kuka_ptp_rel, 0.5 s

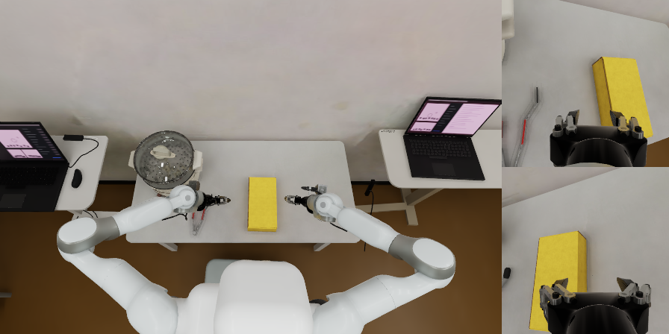R joints 48 25 -105 110 139 -19 27, 487 -206 170, 37 32 -87, 2 -94 -33, 89. L joints -36 -33 92 -107 -137 25 -24, 467 122 184, 30 -45 -84, -13 -89 43, 59. Camera 58 -16 1413, 43 1 -90, 3 -100 0

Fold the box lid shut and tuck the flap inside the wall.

END
